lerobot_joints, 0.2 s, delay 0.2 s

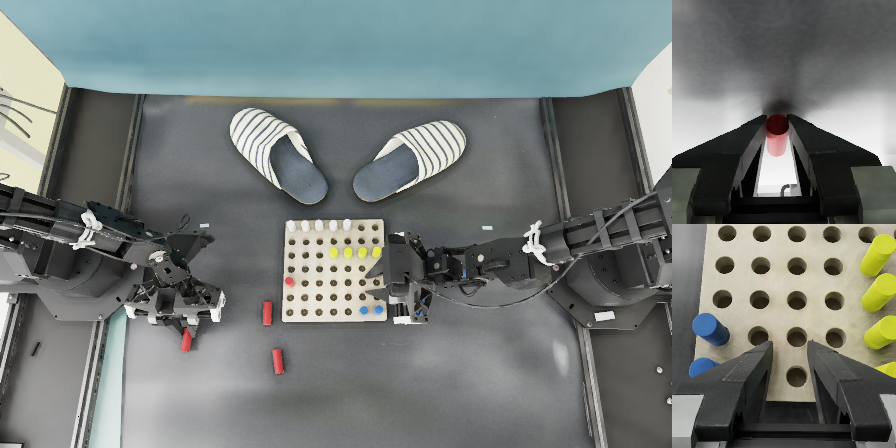R joints 6 9 49 10 -14 -8, -31 -52 29, -3 71 -70, 100 4 0, 21. L joints -4 -6 64 -49 41 -52, -117 277 17, -50 0 -87, -3 -100 1, 12. Camera -156 2 783, 30 2 -95, 2 -100 -1
{"right_j1.pos": 5.6, "right_j2.pos": 9.1, "right_j3.pos": 48.5, "right_j4.pos": 10.2, "right_j5.pos": -13.5, "right_j6.pos": -7.9, "right_grip.pos": 33, "left_j1.pos": -4.0, "left_j2.pos": -5.6, "left_j3.pos": 63.6, "left_j4.pos": -49.0, "left_j5.pos": 40.9, "left_j6.pos": -51.7, "left_grip.pos": 18}

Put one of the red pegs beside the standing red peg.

{"right_j1.pos": 5.1, "right_j2.pos": 9.1, "right_j3.pos": 48.9, "right_j4.pos": 10.6, "right_j5.pos": -12.6, "right_j6.pos": -8.2, "right_grip.pos": 34, "left_j1.pos": -5.8, "left_j2.pos": -28.0, "left_j3.pos": 68.1, "left_j4.pos": -45.5, "left_j5.pos": 34.4, "left_j6.pos": -45.3, "left_grip.pos": 0}
